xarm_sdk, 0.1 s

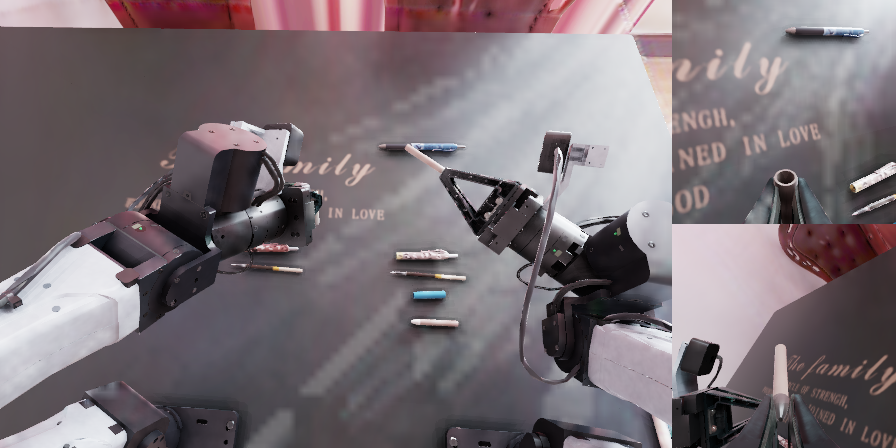R 297 -119 175, 62 78 -1, 51 -42 -75, 9. L 293 53 113, 59 -45 -68, -23 -89 39, 9. Camera 59 -11 557, 41 6 -91, 7 -100 -3
right.set_servo_cartesian([296.7, -118.9, 174.9, -90.9, -41.3, -38.1])
right.set_gripper_position(79)
left.set_servo_cartesian([293.0, 53.0, 112.5, 150.0, -38.8, 5.4])
left.set_gripper_position(79)

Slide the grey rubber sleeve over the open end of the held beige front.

right.set_servo_cartesian([296.5, -118.9, 175.0, -90.9, -41.3, -38.1])
right.set_gripper_position(0)
left.set_servo_cartesian([318.0, 36.5, 142.4, 129.4, -37.4, 25.8])
left.set_gripper_position(45)
